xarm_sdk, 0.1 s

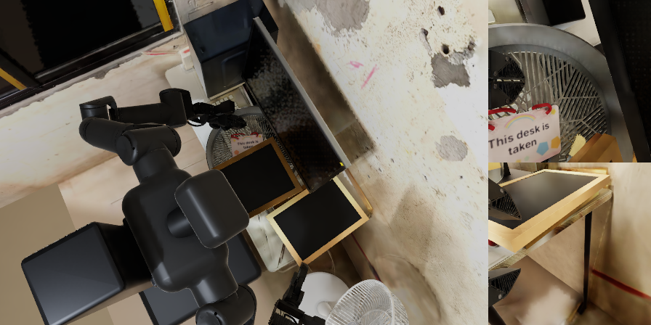R 254 -286 41, 62 46 -64, -52 -37 -77, 63. L 321 323 52, 64 -30 -70, -42 -91 0, 4. Camera 107 -108 1475, 10 20 -98, 89 -46 0
right.set_servo_cartesian([254.1, -285.6, 41.2, -129.6, 0.1, -53.9])
right.set_gripper_position(492)
left.set_servo_cartesian([320.5, 323.2, 52.0, 179.9, -45.3, -24.8])
left.set_gripper_position(29)

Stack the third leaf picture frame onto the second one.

right.set_servo_cartesian([254.4, -286.3, 37.8, -120.7, 0.1, -53.9])
right.set_gripper_position(401)
left.set_servo_cartesian([320.4, 323.4, 51.8, 179.9, -45.3, -24.8])
left.set_gripper_position(27)
